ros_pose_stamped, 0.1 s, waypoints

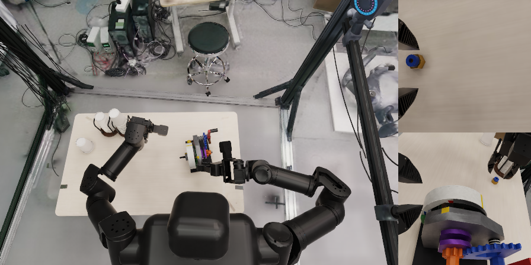R 326 -8 175, 27 67 -69, 33 -73 -59, 29. L 533 298 53, 12 13 -98, -98 15 -10, 51. Camera 48 -5 1288, 38 0 -93, 0 -100 -1
right_pose: {position: {x: 0.3262, y: -0.0078, z: 0.1752}, orientation: {x: -0.912, y: -0.110, z: -0.188, w: 0.347}}
right_gripper: {position: 0.0286}
left_pose: {position: {x: 0.5328, y: 0.2984, z: 0.0530}, orientation: {x: -0.653, y: 0.752, z: 0.009, w: 0.088}}
left_gripper: {position: 0.0507}

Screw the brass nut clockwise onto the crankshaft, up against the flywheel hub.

right_pose: {position: {x: 0.3264, y: -0.0077, z: 0.1753}, orientation: {x: -0.912, y: -0.111, z: -0.189, w: 0.346}}
right_gripper: {position: 0.0288}
left_pose: {position: {x: 0.5365, y: 0.3031, z: 0.0503}, orientation: {x: -0.657, y: 0.748, z: 0.023, w: 0.090}}
left_gripper: {position: 0.0503}
